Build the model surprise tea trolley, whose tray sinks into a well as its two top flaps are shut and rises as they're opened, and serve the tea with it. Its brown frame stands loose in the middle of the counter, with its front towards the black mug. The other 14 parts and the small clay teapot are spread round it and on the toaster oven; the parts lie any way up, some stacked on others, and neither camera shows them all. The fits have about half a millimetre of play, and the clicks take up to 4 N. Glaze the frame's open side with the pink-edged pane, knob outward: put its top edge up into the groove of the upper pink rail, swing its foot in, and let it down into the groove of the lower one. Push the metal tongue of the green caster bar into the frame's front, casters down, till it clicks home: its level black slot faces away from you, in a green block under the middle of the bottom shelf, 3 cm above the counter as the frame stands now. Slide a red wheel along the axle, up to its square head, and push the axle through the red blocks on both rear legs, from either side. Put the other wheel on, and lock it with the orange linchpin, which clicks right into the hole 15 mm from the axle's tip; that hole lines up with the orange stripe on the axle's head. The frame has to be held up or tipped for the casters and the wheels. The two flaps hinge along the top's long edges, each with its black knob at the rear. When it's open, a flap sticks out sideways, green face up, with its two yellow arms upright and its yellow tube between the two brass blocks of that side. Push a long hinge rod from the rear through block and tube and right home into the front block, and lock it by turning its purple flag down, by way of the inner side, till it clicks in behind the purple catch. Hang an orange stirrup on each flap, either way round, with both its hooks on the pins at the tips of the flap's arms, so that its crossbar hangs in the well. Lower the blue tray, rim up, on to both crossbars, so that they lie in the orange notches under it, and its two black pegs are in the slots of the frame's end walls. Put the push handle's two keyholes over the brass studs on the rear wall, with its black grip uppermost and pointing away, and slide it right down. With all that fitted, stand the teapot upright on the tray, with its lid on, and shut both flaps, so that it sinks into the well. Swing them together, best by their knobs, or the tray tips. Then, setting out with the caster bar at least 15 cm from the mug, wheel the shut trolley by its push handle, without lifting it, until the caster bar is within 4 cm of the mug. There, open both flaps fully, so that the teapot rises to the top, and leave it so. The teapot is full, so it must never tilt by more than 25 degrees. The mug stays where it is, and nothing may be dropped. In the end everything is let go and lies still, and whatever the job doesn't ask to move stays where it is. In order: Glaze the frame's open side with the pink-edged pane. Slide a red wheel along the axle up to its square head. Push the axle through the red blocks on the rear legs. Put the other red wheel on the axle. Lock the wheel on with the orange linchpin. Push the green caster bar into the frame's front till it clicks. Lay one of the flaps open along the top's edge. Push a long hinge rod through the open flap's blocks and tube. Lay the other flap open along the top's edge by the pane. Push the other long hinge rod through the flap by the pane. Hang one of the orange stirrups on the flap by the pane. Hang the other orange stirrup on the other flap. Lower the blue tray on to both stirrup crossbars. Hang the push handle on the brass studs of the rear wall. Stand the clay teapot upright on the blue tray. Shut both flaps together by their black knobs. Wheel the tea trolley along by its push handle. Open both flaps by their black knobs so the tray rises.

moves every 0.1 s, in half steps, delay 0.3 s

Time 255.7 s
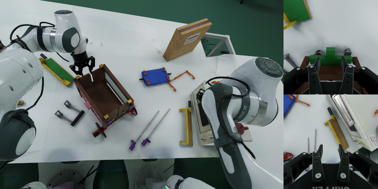C563 R603648305511599507584495446043e579588181 L456694361516596477578502562049e422605262

R514596503489468493500
R511600505489464493500e535484527
R510606502487462493500e538484532
R506594501489468495500
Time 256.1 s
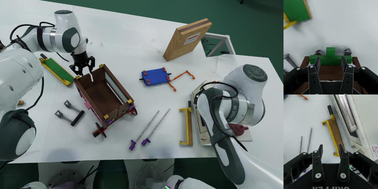C563 R607660306512599504590491457043e581586184 L456694361516596477578502562049e422605262

R501586502490470498500
R500578502490472498500
R498572501493474496500
R498566500493476496500
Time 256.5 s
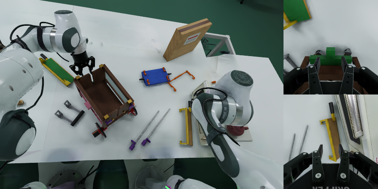C563 R609671306514599502594487469043e584585187 L456694361516596477578502562049e422605262

R496558499493478496500
R496550499495480497500
R494546501495482497500
R494544499495482497500
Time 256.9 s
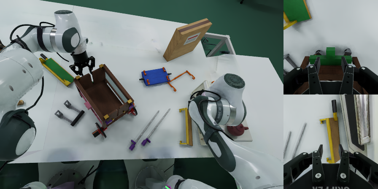C563 R610679306515599500597486478043e586584190 L456694361516596477578502562049e422605262

R494544499495482497500
R494544499495482497500
R494540499497484497500
R492534498497486497500
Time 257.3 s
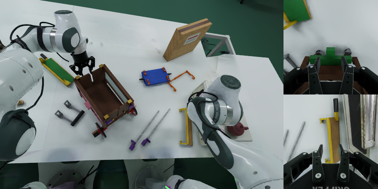C563 R610681306515599499597485482043e587583192 L456694361516596477578502562049e422605262

R492528498497488497500
R492526498499488498500
R492524498499488498500
R492524498499490498500
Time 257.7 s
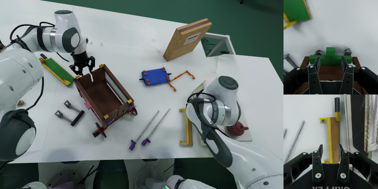C563 R610684306515599498598485484043e588583193 L456694361516596477578502562049e422605262

R493522496499492498500
R497514497
R500506500
hold
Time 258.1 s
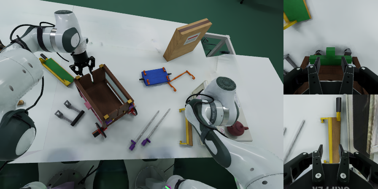C563 R609686306516599498598484488043e588583194 L456694361516596477578502562049e422605262

hold
hold
hold
hold
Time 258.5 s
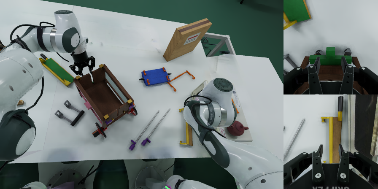C563 R609687306517599498598483489043e589583194 L456694361516596477578502562049e422605262

hold
R504528499500500500494
R508558500500500500494
R513580497498500500494
R514584495
R515576497
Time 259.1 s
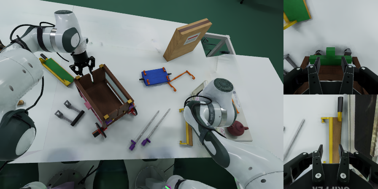C563 R610688306517599499598483489040e589582195 L456694361516596477578502562049e422605262

R515562499
R512546501
R510538500500506500500
R509530498500506498500
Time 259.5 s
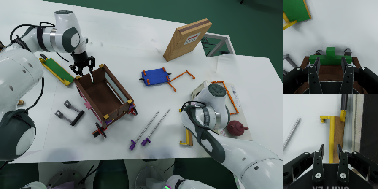C563 R611699306516599498598484492037e591581200 L456694361516596477578502562049e422605262

R509526498500506498500
R509524498500508498500
R507524497500508498500
R507524497500508498500
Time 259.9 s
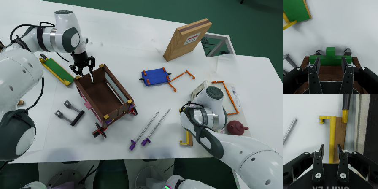C563 R612704306516599498598484492037e592581204 L456694361516596477578502562049e422605262

R507522497500506498500
R507516497500506498500
R505510497500506498500
R504506499500508498500
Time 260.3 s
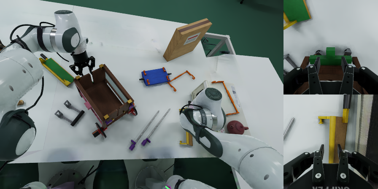C563 R612707306516599498598484492037e593581206 L456694361516596477578502562049e422605262

R504504499502508499500
R502504499500506498500
R500504498
hold
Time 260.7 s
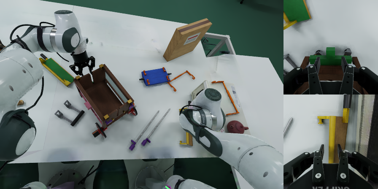C563 R613708306516599498598484491037e593581207 L456694361516596477578502562049e422605262

hold
hold
hold
hold
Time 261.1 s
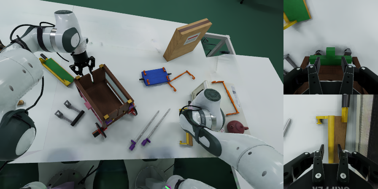C563 R613709306516599498598484489037e593581207 L456694361516596477578502562049e422605262

R500500500500500500462
R500500500500500500462
R500500500500500500463
R500500500500500500480
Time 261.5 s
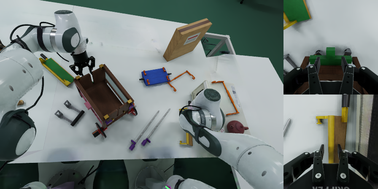C563 R613709306516599498598484489036e593581207 L456694361516596477578502562049e422605262

R500500500500500500485
R500500500500500500485
R500500500500500500485
hold
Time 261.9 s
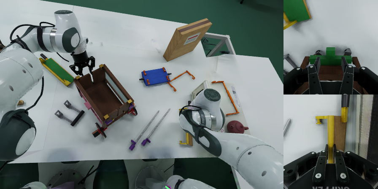C563 R613709306516599498598484489015e592581206 L456694361517596477578502562049e422605262

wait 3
R500460500
R500420500
R500380500
R499350498
R493378494
R490418491501496504490
R486458489501494506490
R486480490498494508490
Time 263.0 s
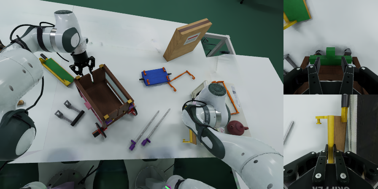C563 R615694307519598498597481487015e590581201 L456694361517596477578502562049e422605262

R488486491498494510490
R488486491498494508490
R491486494499496506490
R493486496
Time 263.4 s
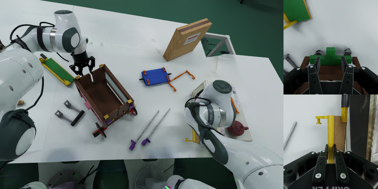C563 R614691307519598499597481487015e589582197 L456694361517596477578502562049e422605262

R496488499
R498494501
hold
hold
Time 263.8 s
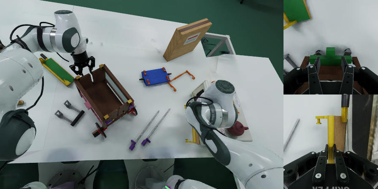C563 R613689306516599498598483489015e589582195 L456694361517596477578502562049e422605262

hold
hold
R461480507503508513490 L502454500500504490539
R423456514507516524490 L502408499500508482539
R391434519509522533490 L501366496500512473537
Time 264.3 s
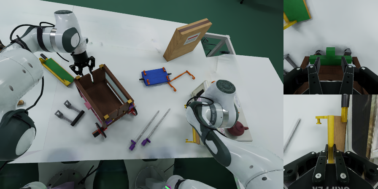C563 R613689306516599498598483489015e589582194 L456694361517596477578502562049e422604261

R378420522510526537490 L498338491499514471524
R376416520509528539490 L499330485499514469511
R376418520509530539490 L502334484501514469500
R378420518505532540490 L507342481501516469500
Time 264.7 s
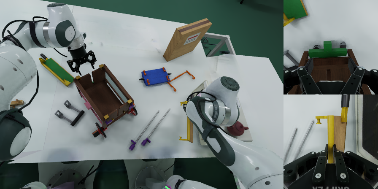C563 R599682308501600501598500482015e589583192 L457681362527594477580492560088e419602260

R378422518502532542490 L509346478501516469500
R378424520500532543490 L512348474501516469500
R379424523500532543490 L512350474503516470500
R379426523496532544490 L514350468505514470500
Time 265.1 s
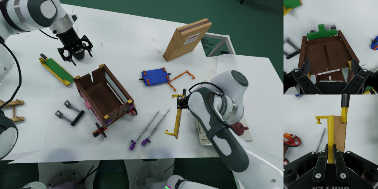C563 R579669311479598506593522471015e590583189 L458656360541588477581477554087e414599258

R382426521494532544490 L515352462505514470500
R382426521491532545490 L519354453505514470500
R381426523491530545490 L521358445505514470500
R381428525489530547490 L526366432507514471500
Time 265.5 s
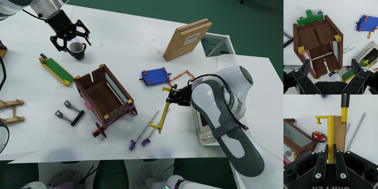C563 R562658314460591511583541462015e591584188 L460636357553582477579463550087e411597256

R382428530487530546490 L531374421507512471500
R396440533486528540490 L535402412506512475500
R407450536487526536490 L535430405505510479500
R415458537486524532490 L536452402503508480500
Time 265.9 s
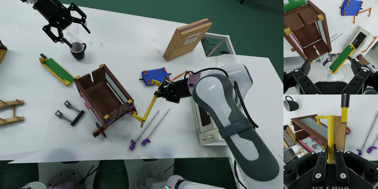C563 R543646315440579514566559453015e592584187 L465614351565573478573448543087e409594252

R441478533489520522490 L523476427501504486500
R441478533487518522490 L523496427503502486500
R436474534486518523490 L528512424506502485500
R424466535485520527490 L535520412507502481500
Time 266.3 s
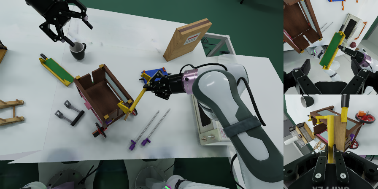C563 R528635317427566516550568447015e594583188 L471601339572565477569438537087e408588243

R443480532487518520490 L525518428503500486500
R439478531485518519490 L521536431506500485500
R434474534484518523490 L520554435506500483500
R428470534484518525490 L521566437509500481500
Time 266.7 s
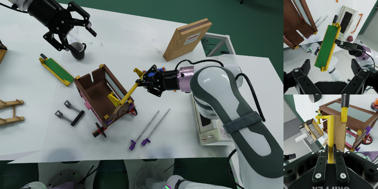C563 R517628319419556517538573443015e594583191 L477600328577559476564431534087e409583230

R443480534485516519490 L516556448505498487500
R449486533484514517490 L509536463504498493500
R457490533484514515490 L502516476
R460490532484514515490 L499502485
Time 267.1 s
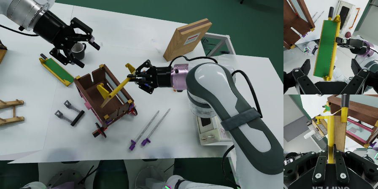C563 R509623320414548518529575440015e594582193 L480607322581554476559426531087e409580221

R464494531485514513490 L499498494
R469498528486514509490 L501496496
R475500527488512507490
R478502525488512507490
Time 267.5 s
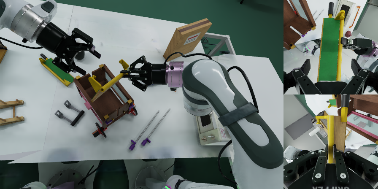C563 R503619321411541518522575437015e594582195 L480610319582553477558424531087e409579216

R479504526488512507490
R481506526488512505490
R481506526488512505490
R486508523489512504490
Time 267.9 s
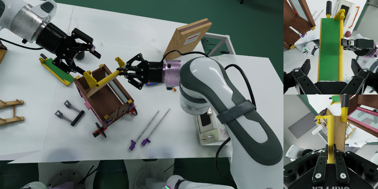C563 R499617322409537518518575436015e594581197 L481610318582553478557424531087e409579215

R491512522489512502490
R495514521489510502490
R497516522487510501490
R497516522487510501490
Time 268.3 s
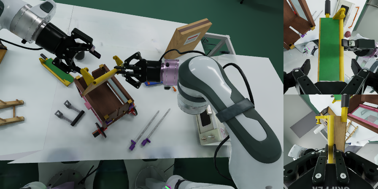C563 R497615323408535519515575435015e594581198 L481610318582553478557424531087e409579215

R497516522490510500490
R496514518492508500490
R497508512494506501490
R499504506
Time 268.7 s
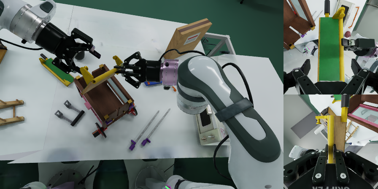C563 R497616324408535520514573433015e594581199 L481610318582553478557424531087e409579215

hold
hold
hold
hold
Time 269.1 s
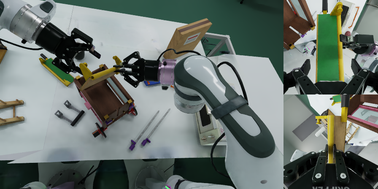C563 R496617325409535521512571431015e593581200 L481610318582553478557424531087e409579215

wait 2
L517514496498498500500
L530524493
L540530489498496500500
L540530487
L529522488498496500500
L523516489
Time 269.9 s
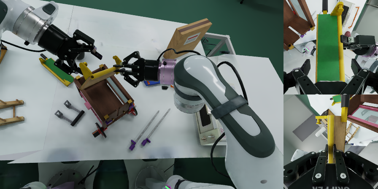C563 R496617326409535521512571431015e593581200 L483612318582552478557424532087e409579215

L519512490
L517510490
L519510490
L519510490
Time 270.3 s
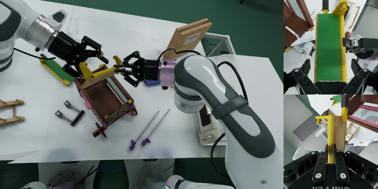C563 R496617326409535521512571431015e593581200 L487615317583551478556424533087e410579214

L519510490
L516508492
L512506493
L508502494
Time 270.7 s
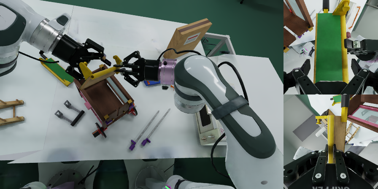C563 R496617326409535521511571431015e593581200 L490617316583551478556424533087e410579214

L505500495
L503500497
L503500497
L503500497
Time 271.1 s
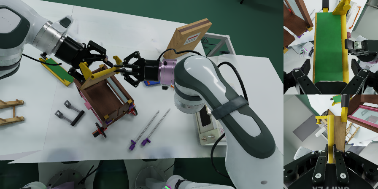C563 R496617325409535521512571431015e593581200 L491617316583551478556424533087e410579213

hold
hold
hold
hold
hold
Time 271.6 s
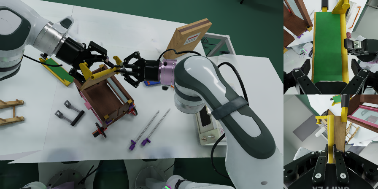C563 R496617325409535521512571431015e593581200 L492617315583552479556424533087e410579212

hold
hold
hold
L500500500500500500460
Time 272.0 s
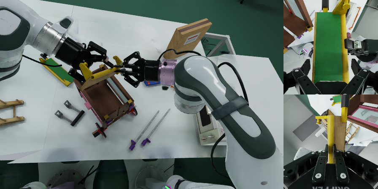C563 R496617325409535521512571431015e593581200 L492617315583552479556424533087e410579212

L500500500500500500460
L500500500500500500460
L500500500500500500460
L500500500500500500460
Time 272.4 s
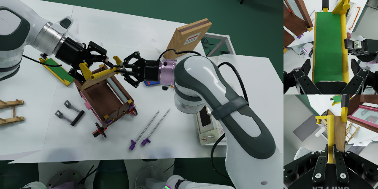C563 R496617325409535521512571431015e593581200 L492617315583552479556424533080e410579212

L500500500500500500460
hold
hold
hold
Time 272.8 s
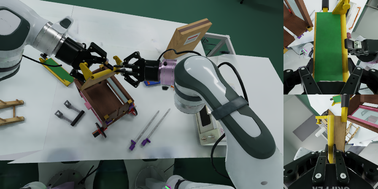C563 R496617325409535521512571431015e593581200 L492617315583552479556424533073e410579212

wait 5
R500500500500500500516
R500500500500500500516
R500500500500500500516
R500500502500500498509
L500496500
R501504502 L500494502
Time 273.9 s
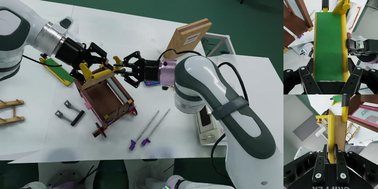C563 R496617325409535521511571431026e593581199 L492618315583552479556424533073e410579212

R501504502 L500494502
R501504502 L500494502
R501504502 L500494502
R500504502 L500496502
R500504502 L500496502
R526494496
R545484492
R559476487
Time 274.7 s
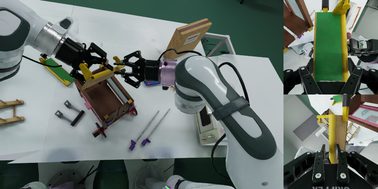C563 R496617325409535521512572431031e593581199 L491617315583552479556424533073e410579212

R549480483
R546484478
R539490476
R538492478
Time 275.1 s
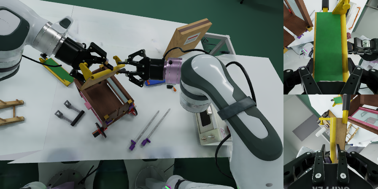C563 R502614326409535522512573432031e594581197 L491617315583552479556424533073e410579212

R536492480
R531494481494502501500
R527494482494502501500
R525496481494500501500
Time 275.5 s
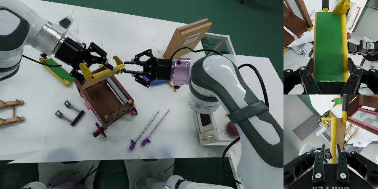C563 R506612324409536522513573433031e594582195 L491617315583552479556424533073e410579212

R525496481
R525496483
R520496486495502503500
R513498487496502501500
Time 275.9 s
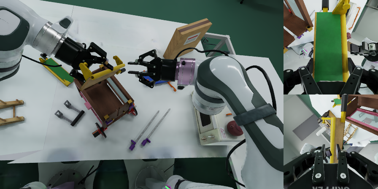C563 R510611323409536521513573433031e595582193 L491617315583552479556424533073e410579212

R509500488
R507500487494502501500
R507502489494502501500
R507502489494502501500
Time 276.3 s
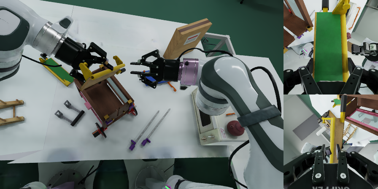C563 R511611323409536521513573433031e595582192 L491617315583552479556424533073e410579212

R506502491
R506500493
R503500495
hold
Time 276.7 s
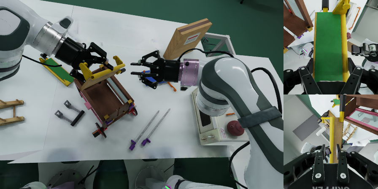C563 R512611322409536521512572432031e595582191 L491617315583552479556424533073e410579212

hold
hold
hold
hold
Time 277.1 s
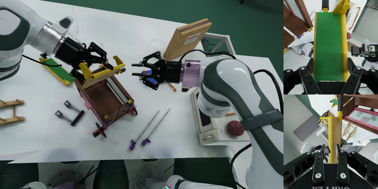C563 R513611321409536522512571431031e595583190 L491617315583552479556424533073e410579212

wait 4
R511528496500498492500
R523556491500498482500
R532578485500496473500
R526558486501498480500
